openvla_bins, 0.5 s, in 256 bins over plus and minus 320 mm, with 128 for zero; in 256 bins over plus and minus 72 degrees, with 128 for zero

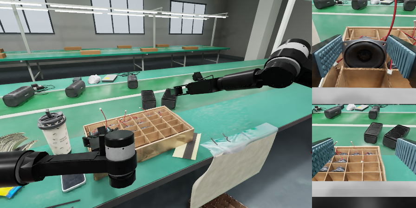R 103 -59 623, -45 0 90, 88 -19 44, 82. L -236 119 623, -47 -10 88, 87 -21 45, 62. Base. Camera 495, 1 -90 -43

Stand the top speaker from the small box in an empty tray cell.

128 128 128 128 128 128 254 128 136 131 128 128 128 63 128 128 128
